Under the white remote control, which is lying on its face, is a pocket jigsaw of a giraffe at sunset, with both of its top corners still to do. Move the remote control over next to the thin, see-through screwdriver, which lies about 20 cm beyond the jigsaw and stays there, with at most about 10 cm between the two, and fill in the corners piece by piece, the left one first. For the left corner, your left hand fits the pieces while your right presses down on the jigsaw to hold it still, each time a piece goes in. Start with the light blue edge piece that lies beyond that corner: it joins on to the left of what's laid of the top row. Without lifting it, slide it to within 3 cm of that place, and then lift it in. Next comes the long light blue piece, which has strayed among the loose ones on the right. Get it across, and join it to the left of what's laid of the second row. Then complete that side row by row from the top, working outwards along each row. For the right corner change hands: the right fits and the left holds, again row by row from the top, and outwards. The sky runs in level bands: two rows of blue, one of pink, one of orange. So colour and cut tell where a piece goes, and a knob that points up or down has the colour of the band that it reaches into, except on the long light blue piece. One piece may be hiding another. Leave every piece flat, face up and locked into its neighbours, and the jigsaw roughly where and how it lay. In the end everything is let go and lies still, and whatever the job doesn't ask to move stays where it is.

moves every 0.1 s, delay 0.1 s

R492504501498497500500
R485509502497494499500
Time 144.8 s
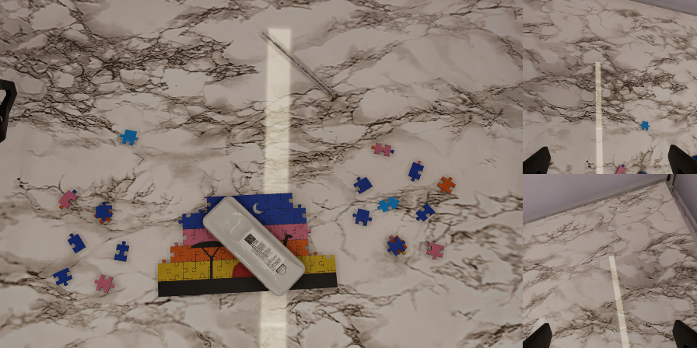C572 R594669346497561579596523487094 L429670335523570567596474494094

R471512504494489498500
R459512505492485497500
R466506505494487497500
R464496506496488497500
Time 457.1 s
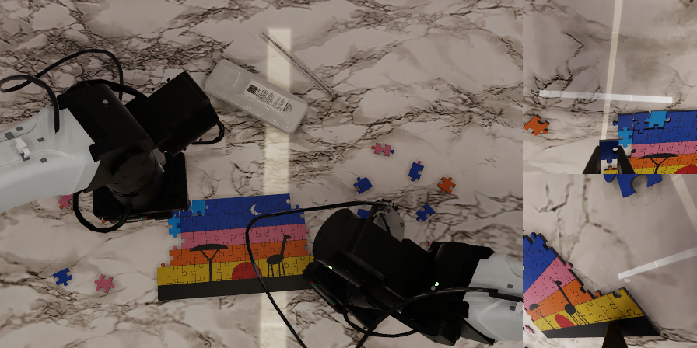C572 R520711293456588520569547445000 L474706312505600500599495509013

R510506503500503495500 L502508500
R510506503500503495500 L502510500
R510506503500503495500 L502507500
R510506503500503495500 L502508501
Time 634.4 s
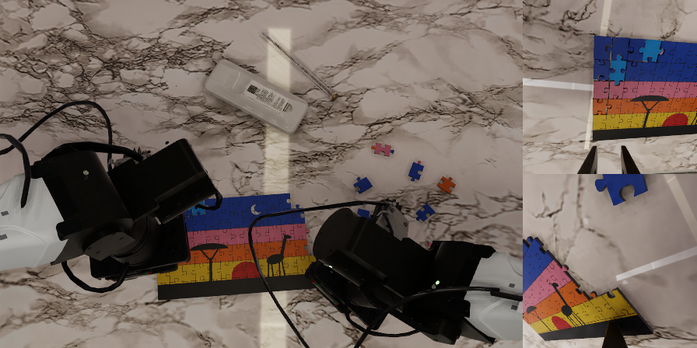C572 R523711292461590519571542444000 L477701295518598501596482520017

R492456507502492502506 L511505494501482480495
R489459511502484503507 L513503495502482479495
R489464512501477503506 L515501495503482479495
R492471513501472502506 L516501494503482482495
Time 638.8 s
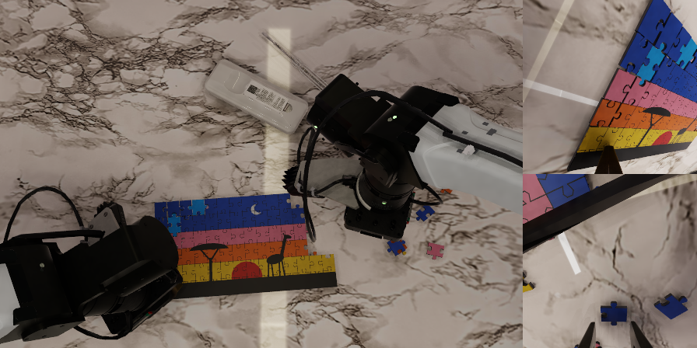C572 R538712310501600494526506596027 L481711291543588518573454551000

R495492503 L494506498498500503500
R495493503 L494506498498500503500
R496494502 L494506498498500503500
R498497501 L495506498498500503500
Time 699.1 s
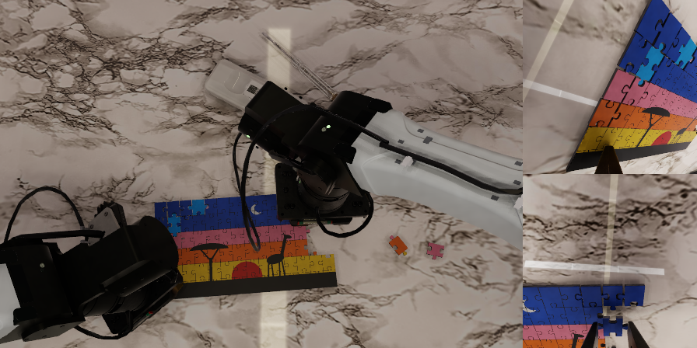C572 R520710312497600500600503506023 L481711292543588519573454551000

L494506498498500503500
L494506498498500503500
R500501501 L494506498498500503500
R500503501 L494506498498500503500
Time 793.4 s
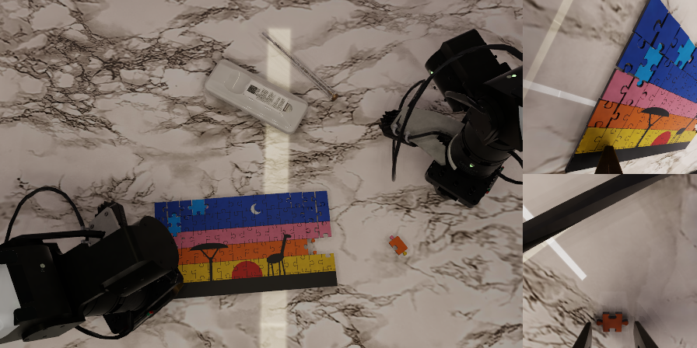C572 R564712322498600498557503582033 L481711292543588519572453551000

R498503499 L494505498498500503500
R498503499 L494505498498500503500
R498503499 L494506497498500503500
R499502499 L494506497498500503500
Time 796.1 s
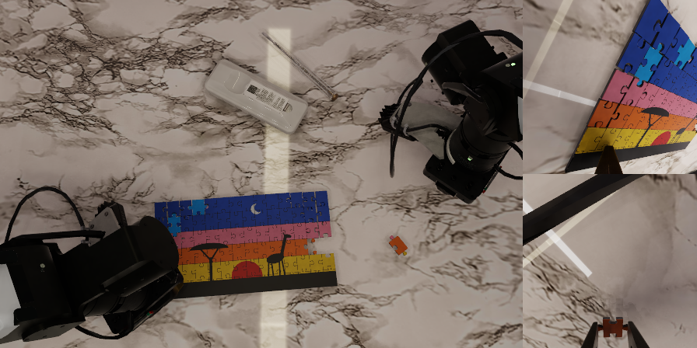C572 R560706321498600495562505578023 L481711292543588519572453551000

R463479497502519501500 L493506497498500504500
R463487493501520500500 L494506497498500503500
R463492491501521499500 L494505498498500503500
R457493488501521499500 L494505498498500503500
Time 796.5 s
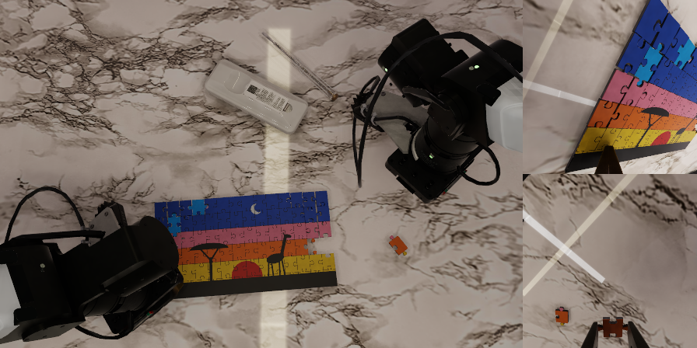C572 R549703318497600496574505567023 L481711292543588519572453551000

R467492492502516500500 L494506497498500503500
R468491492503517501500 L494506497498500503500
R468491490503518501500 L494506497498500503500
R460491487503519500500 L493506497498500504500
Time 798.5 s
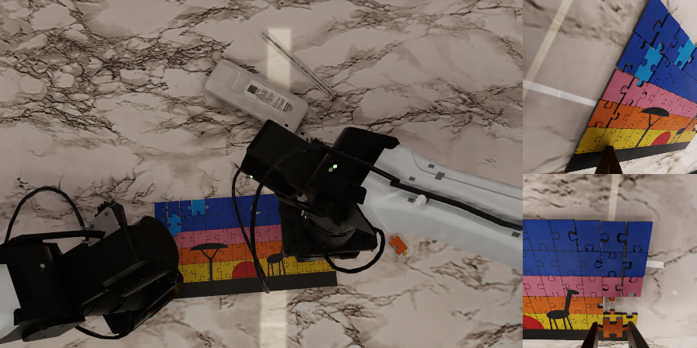C572 R521709301496600496600504509023 L481711292543588519572453551000

R500505505504500499500 L494506497498500503500
R500502505504500499500 L494506497498500503500
R500501505504500499500 L494506497498500503500
R500501505504500500500 L493506497498500503500
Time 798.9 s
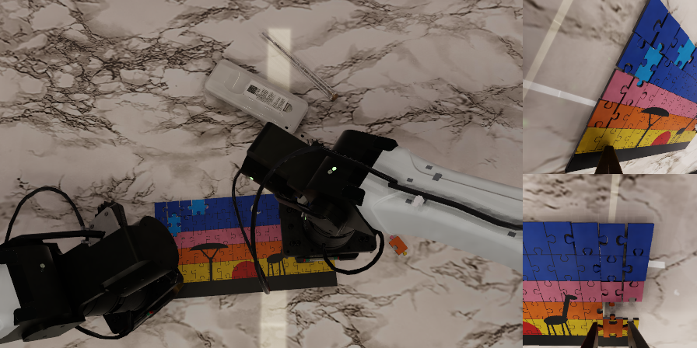C572 R521710301496600496600504508023 L481711292543588519572453551000

R499501505504499500500 L493506497498500504500
R500501505503499499500 L493506497498500504500
R500500504 L493506497498500504500
R500500502 L494506497498500503500
L494505498498500503500
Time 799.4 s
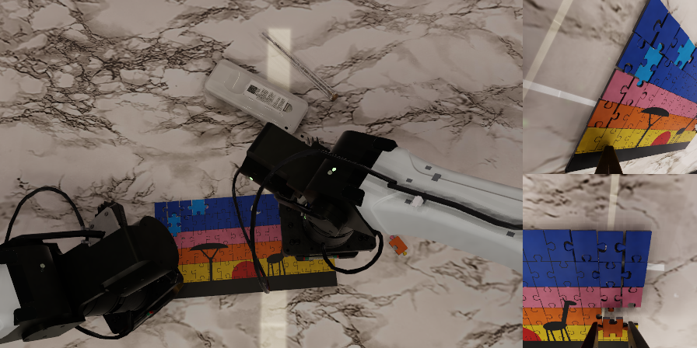C572 R521710302497600499600503508023 L481711292544588519572453551000

L494505498498500503500
R499499500 L494506497498500503500
R499499500 L494506497498500503500
R499498500 L494506497498500503500
R499498500 L493506497498500503500
R499498500 L493506497498500504500
R499498500 L493506497498500504500
L493506497498500504500
L494506497498500503500
R498500500 L494505497498500503500
R498502499 L494505498498500503500
R498503499 L494506497498500503500
R497504499 L494506497498500503500
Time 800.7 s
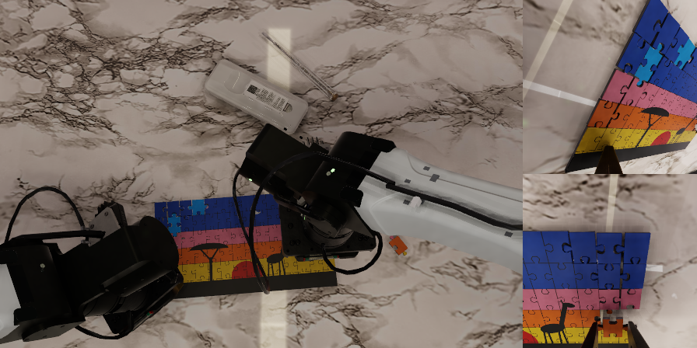C572 R521711302498600499600503509023 L481711292544588519572453551000

R498504500 L494506497498500503500
R498504501 L493506497498500503500
R498503501 L493506497498500504500
R498503501 L493506497498500504500
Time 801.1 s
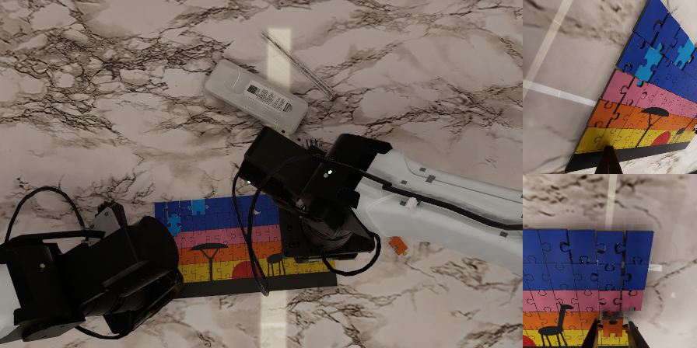C572 R521711302498600499600502509023 L481711292544588519572453551000

R498503501 L493506497498500504500
R498503501 L494506497498500503500
R498503501 L494505497498500503500
R499502500 L494506497498500503500
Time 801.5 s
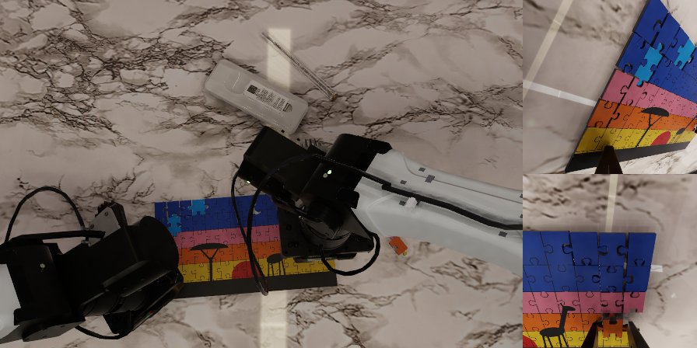C572 R521712302497600499600503509023 L481711292544588519572453551000

L494506497498500503500
L494506497498500503500
R502501499 L493506497498500503500
R502501499 L493506497498500504500
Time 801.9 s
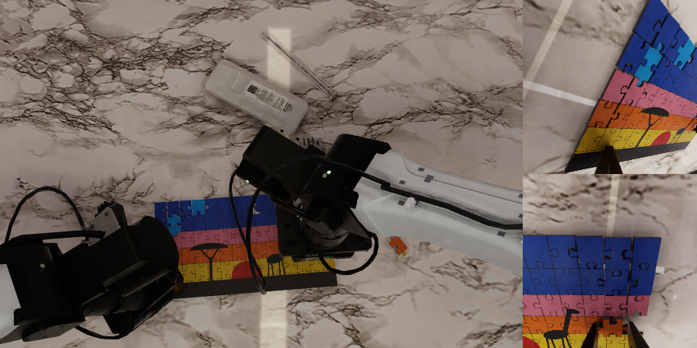C572 R520712302496600500600504509023 L481711292544588519572453551000

R502501498 L493506497498500504500
R502501498 L493506497498500504500
R502501498 L494506497498500503500
R502501499 L494505498498500503500
R502501499 L494506498498500503500
L494506497498500503500
L494506497498500503500
L493506497498500503500
R500498500 L493506497498500504500
R500495500 L493506497498500504500
R500495500 L493506497498500504500
R500495500 L494506497498500503500
R499484500 L494505497498500503500
R499473500 L494505498498500503500
R500465499 L494506497498500503500
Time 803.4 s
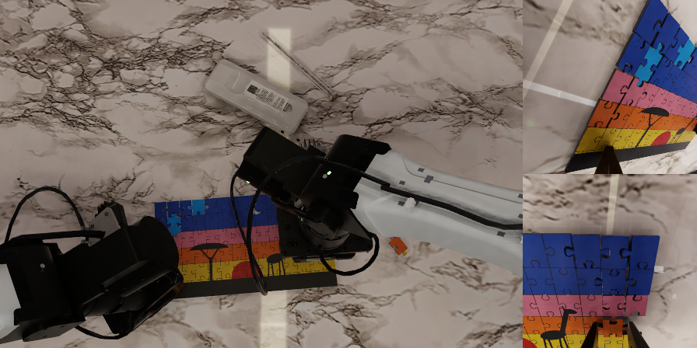C572 R521712301499600498600502509023 L481711292544588519572453551000

R497457500502500503500 L494506497498500503500
R495469502503501504500 L494506497498500503500
R494482502504501504500 L493506497498500503500
R493494503504501503500 L493506497498500504500
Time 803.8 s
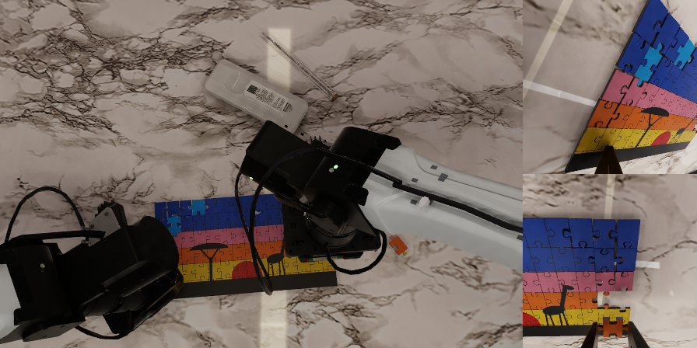C572 R522706301498600498600502509023 L481711292544588519572453551000

R493500503503501502500 L493506497498500504500
R495503504503501502500 L493506497498500504500
R496506505503501501500 L494506497498500503500
R497509504503502501500 L494505498498500503500
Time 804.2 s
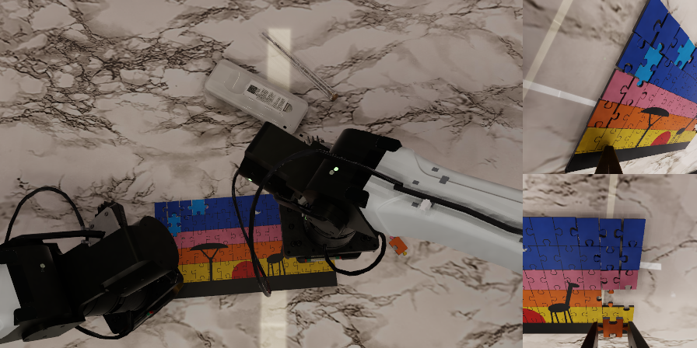C572 R521707301497600499600503509023 L481711292544588519572453551000

R497507504503502501500 L494505497498500503500
R498509504 L494506497498500503500
R498510505 L494506497498500503500
R498508505 L494506497498500503500
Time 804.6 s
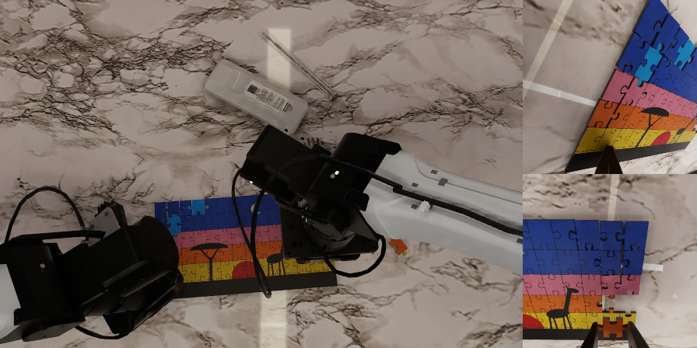C572 R521708301496600499600504509023 L481711292544588519572453551000

R499507505 L493506497498500504500
R499505504 L493506497498500504500
R499504504 L493506497498500504500
R500503504 L494506497498500503500
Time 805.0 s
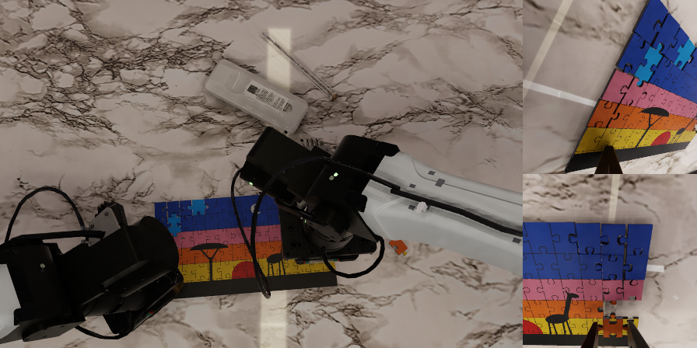C572 R521709301496600500600504509023 L481711292544588519572453551000

R500503504 L494505498498500503500
R500503504 L494505498498500503500
R500502503 L494506497498500503500
R501501502 L494506497498500503500
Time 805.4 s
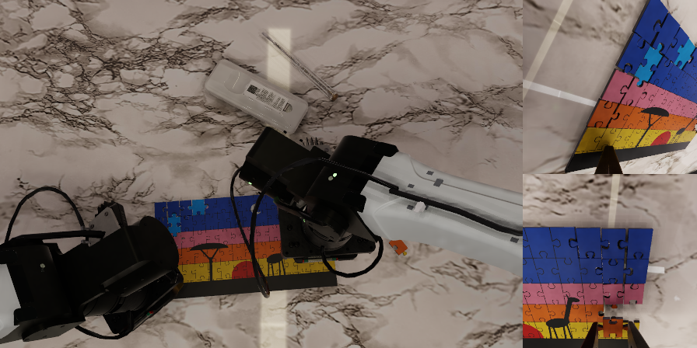C572 R521710302496600501600504508023 L481711292544588519572453551000

R500500501 L494506497498500503500
L494506497498500503500
L493506497498500504500
L493506497498500504500
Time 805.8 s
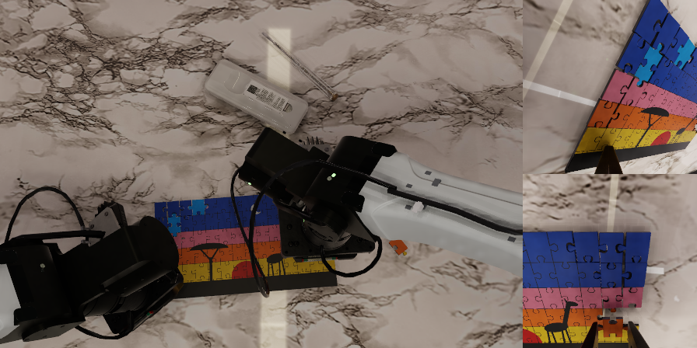C572 R521710302497600502600503508023 L481711292544588519572453551000

L493506497498500504500
L494506497498500503500
R500501499 L494505498498500503500
R500502499 L494505498498500503500
R500504499 L494506497498500503500
R501505499 L494506497498500503500
R500505499 L494506497498500503500
R500505499 L493506497498500503500
R500505499 L493506497498500504500
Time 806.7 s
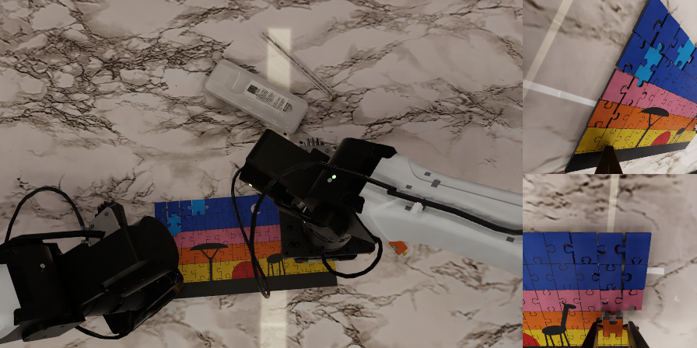C572 R521711302497600502600503508023 L481711292544588519572453551000

R500504499 L493506497498500504500
R500503499 L493506497498500504500
R500502499 L494506497498500503500
L494505498498500503500
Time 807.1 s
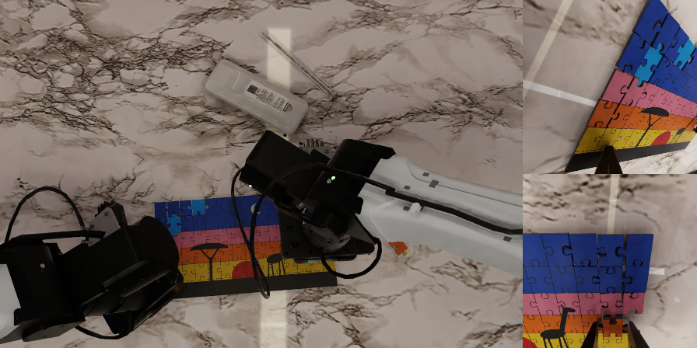C572 R521712302497600502600503508023 L481711292544588519572453551000

L494505497498500503500
L494506497498500503500
L494506497498500503500
L494506497498500503500
L493506497498500503500
L493506497498500504500
L493506497498500504500
L493506497498500504500
L494506497498500503500
L494505497498500503500
R499500499499499500500 L494505497498500503500
R498500498499498500500 L494506497498500503500
R498500498 L494506497498500503500
R497499498 L494506497498500503500
R497499498 L493506497498500504500
R497499498 L493506497498500504500
R498499498 L493506497498500504500
R497499498 L494506497498500503500
R497499498 L494505498498500503500
R498499498 L494505498498500503500
R498499498 L494506497498500503500
R498499499 L494506497498500503500
R498499499 L494506497498500503500
R498499499 L493506497498500503500
L493506497498500504500
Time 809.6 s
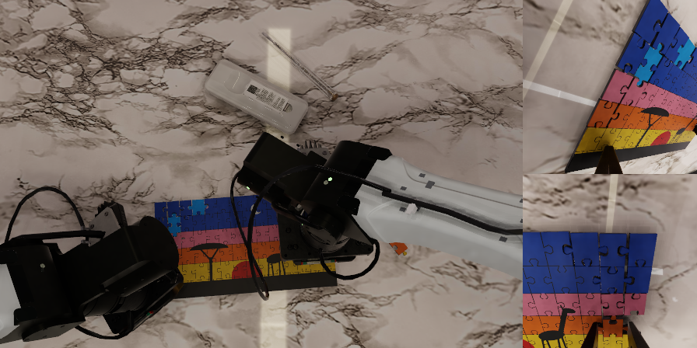C572 R521712302497600502600502509023 L481711292544588519572453551000

L493506497498500504500
L493506497498500504500
L494506497498500503500
L494505497498500503500
L494505498498500503500
L494506497498500503500
R499500500 L494506497498500503500
R500501500 L494506497498500503500
L493506497498500503500
L493506497498500504500
L493506497498500504500
L493506497498500504500
L494506497498500503500
L494505497498500503500
L494505497498500503500
L494506497498500503500
L494506497498500503500
L494506497498500503500
L493506497498500504500
L493506497498500504500
L493506497498500504500
L494506497498500503500
L494505498498500503500
R501500500 L494505497498500503500
R501499501 L494506497498500503500
R501496501500500500514 L494506497498500503500
R501494501500500500509 L494506497498500503500
R502494502501500499506 L494506497498500503500
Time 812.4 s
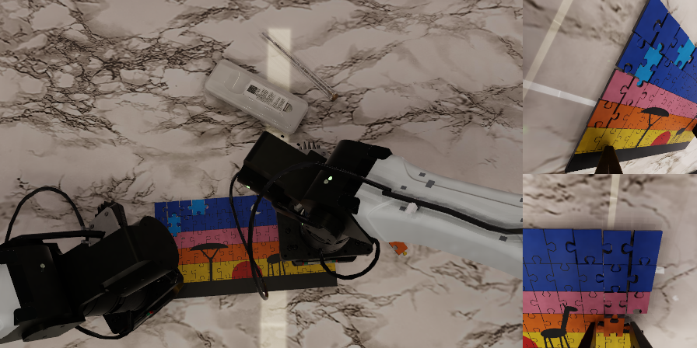C572 R520712301495600499599505509035 L481711292544588519572453551000

R505494505503500498500 L493506497498500504500
R505483505504500497500 L493506497498500504500
R505472505504500497500 L493506497498500504500
R505463505504501498500 L494506497498500503500
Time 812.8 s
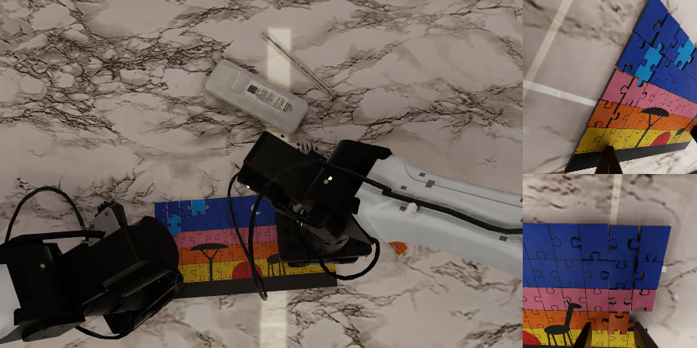C572 R520712300495600498599505510033 L481711292544588519572453551000

R504456507505501498500 L494505498498500503500
R505458508506501499500 L494505498498500503500
R506462508506501499500 L495505498498500503500
R507474508506501498500 L495505498498500503500
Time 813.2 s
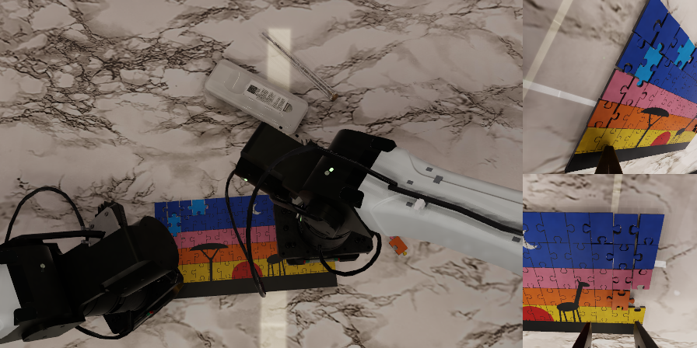C572 R519706300495600496599506510033 L481711292544588519572453551000

R506482509506501498500 L494505498498500503500
R504487511507501498500 L495505498498500503500
R503489511507501499500 L495505498498500503500
R503492511507501498500 L495505498498500503500
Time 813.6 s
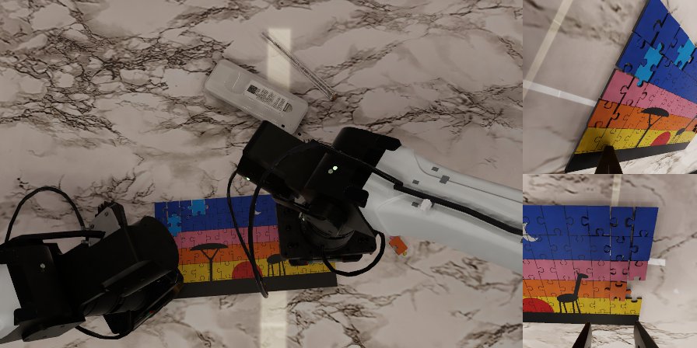C572 R520705299495600495599505510033 L481711292544588519572453551000

R504495511507501498500 L494505498498500503500
R504495511507501498500 L495505498498500503500
R504495511507501498500 L495505498498500503500
R505495510507501497500 L495505498498500503500
R506495510507501497500 L495505498498500503500
R506495510506501497500 L495505498498500503500
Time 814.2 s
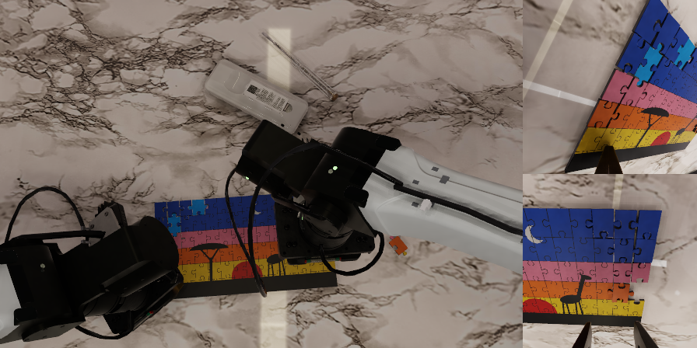C572 R519705300495600496599506510033 L481711292544588519572453551000

R506495508506500497500 L495505498498500503500
R504495506504500498500 L494505498498500503500
R503495504503500499500 L494505498498500503500
R502495502 L495505498498500503500
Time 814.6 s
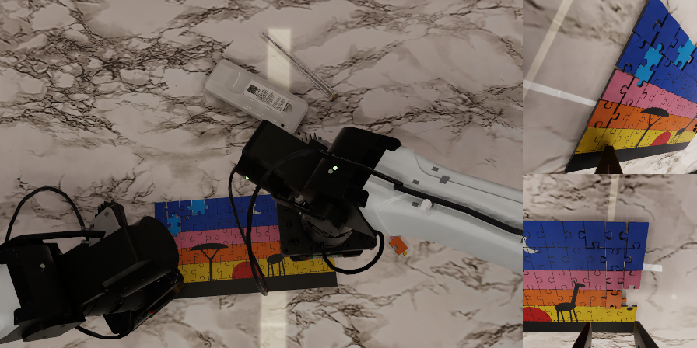C572 R521705302497600500599503510033 L481711292544588519572453551000

R501495500 L495505498498500503500
R500496500 L495505498498500503500
R500497499 L494505498498500503500
L495505498498500503500
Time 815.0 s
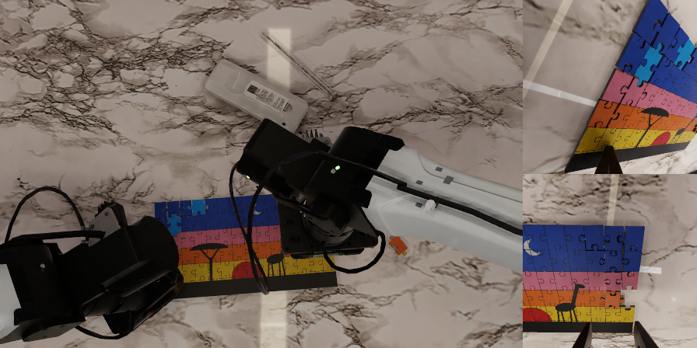C572 R520704302497600502599503510033 L481711292544588519572453551000

L495505498498500503500
L494505498498500503500
R501492499499500500495 L495505498498500503500
R501483498499500500495 L494505498498500503500
R500491498499500500495 L495505498498500503500
R496499500499500500495 L495505498498500503500
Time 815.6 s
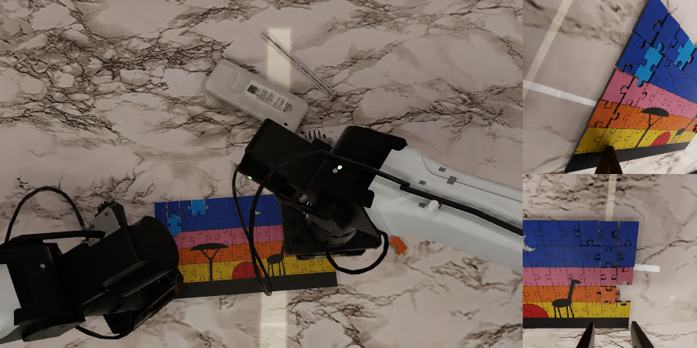C572 R522702301498600501600502510028 L481711292544588519572453551000

R495508500499500500495 L494505497498500503500
R495513500499500500495 L494505498498500503500
R495516500499500499495 L495505498498500503500
R496519500499500499495 L495505498498500503500
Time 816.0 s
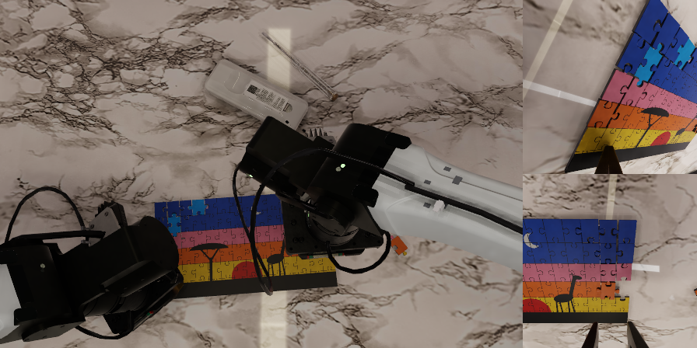C572 R522702301498600501600502510020 L481711292544588519572453551000

R496522500499500498495 L495505498498500503500
R496521499498500498495 L495505498498500503500
R498523498498500498495 L495505498498500503500
R498524498498500498495 L495505498498500503500
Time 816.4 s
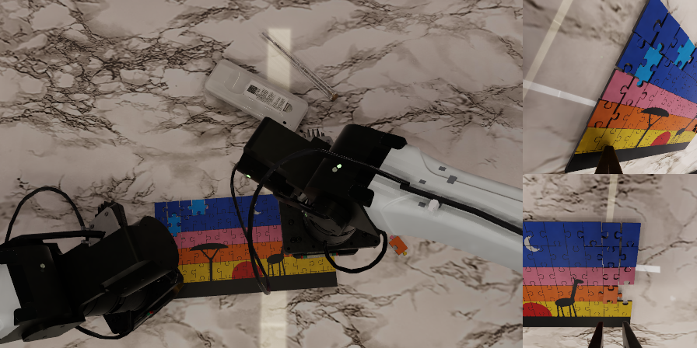C572 R521703302498600501600502510013 L481711292544588519572453551000

R498521498498500498495 L495505498498500503500
R500521497498500497495 L494505498498500503500
R501520497498500497495 L495505498498500503500
R500518497498500498495 L495505498498500503500
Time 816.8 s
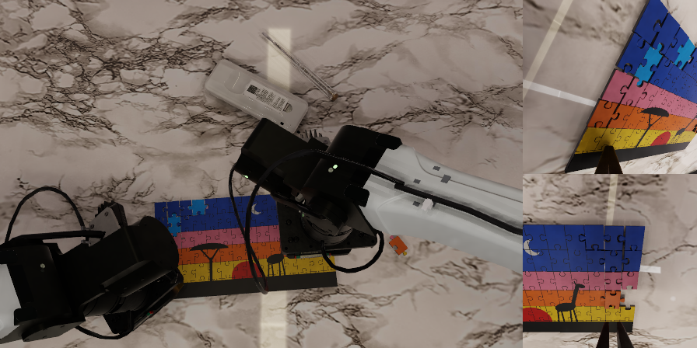C572 R520704302498600501599502510003 L481711292544588519572453551000

R501518497498500498500 L495505498498500503500
R501518497498500497500 L495505498498500503500
R501516497498500497500 L495505498498500503500
R500510497 L494505498498500503500
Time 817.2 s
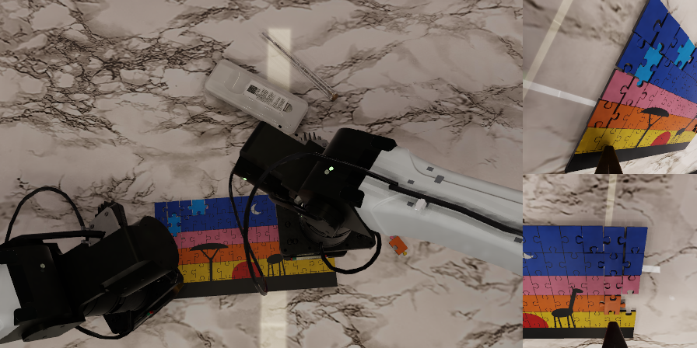C572 R521708302500600500599500510000 L481711292544588519572453551000

R500503499 L494505498498500503500
L495505498498500503500
L495505498498500503500
L495505498498500503500
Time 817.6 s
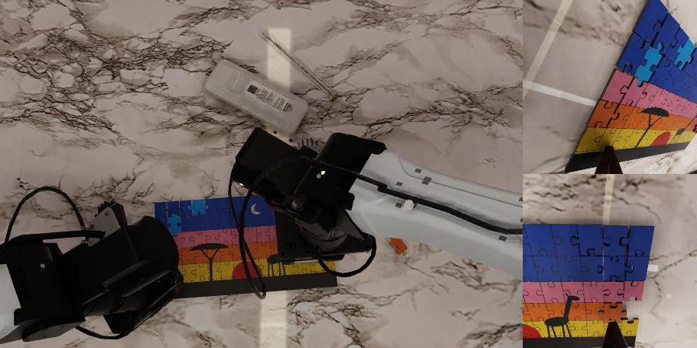C572 R521709301501600500599499510000 L481711292544588519572453551000

L494505498498500503500
L494505498498500503500
L494505498498500503500
L494505498498500503500
L495505498498500503500
L495505498498500503500
L495505498498500503500
R501501501 L495505498498500503500
R501503502 L495505498498500503500
R501505502 L494505498498500503500
R500507502 L494505498498500503500
R499507501 L495505498498500503500
R499507501 L495505498498500503500
R499506502 L495505498498500503500
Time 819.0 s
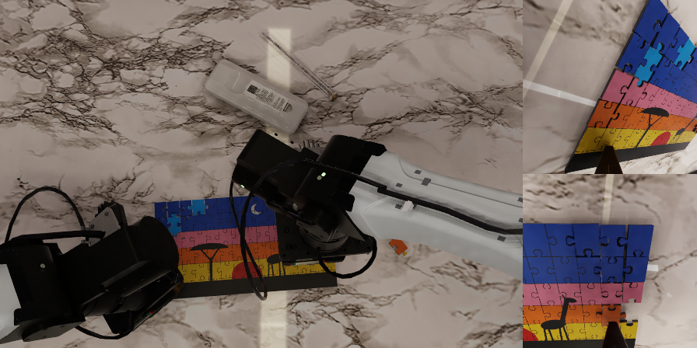C572 R521710301500600500599500510000 L481711292544588519572453551000

R499506502 L495505498498500503500
R499505502 L494505498498500503500
R499505501 L495505498498500503500
R500505501 L495505498498500503500
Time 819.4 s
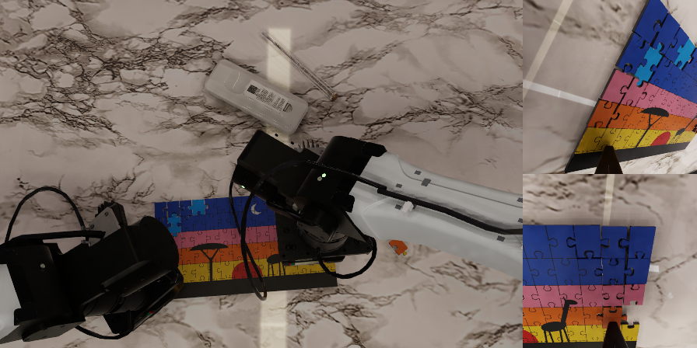C572 R521710301500600500599500510000 L481711292544588519572453551000

R500505501 L495505498498500503500
R500505501 L495505498498500503500
R500504500 L495505498498500503500
R500504500 L495505498498500503500
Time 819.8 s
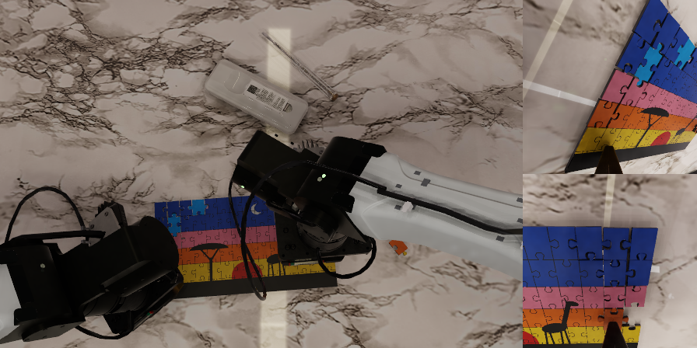C572 R520711301500600500599500510000 L481711292544588519572453551000

R501503500 L495505498498500503500
L495505498498500503500
L494505498498500503500
L494505498498500503500
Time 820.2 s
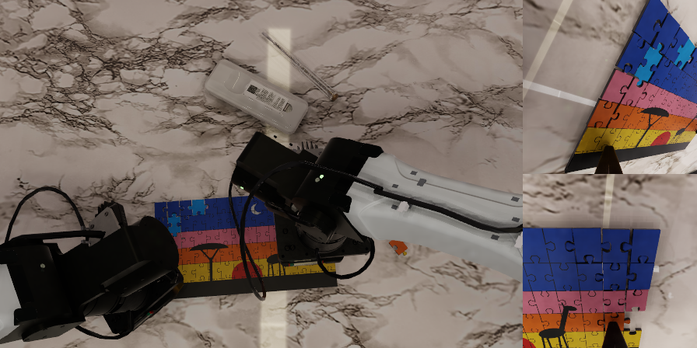C572 R521712301500600500599500510000 L481711292544588519572453551000

L494505497498500503500
L495505498498500503500
R501500501500495500500 L495505497498500503500
R502500502500491500500 L495505498498500503500
R503500502500491500500 L494505498498500503500
R503500502500494500500 L495505498498500503500
R502499502500497501500 L494505497498500503500
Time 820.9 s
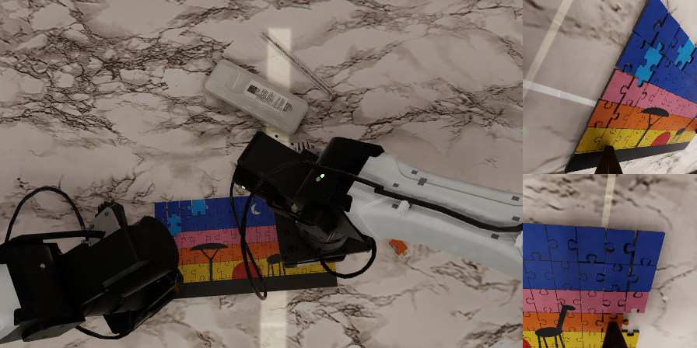C572 R521712301500600499599500516000 L481711292544588519572453551000

R502499502 L495505498498500503500
R501499502 L494505498498500503500
R501499501 L494505498498500503500
R501499501 L495505498498500503500
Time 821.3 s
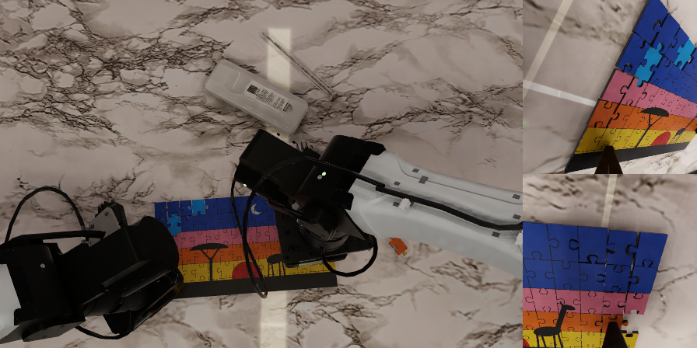C572 R521712301500600499598500518000 L481711292544588519572453551000

R501499501 L495505498498500503500
R501499501 L494505498498500503500
R501499501 L494505498498500503500
R501499501 L494505498498500503500
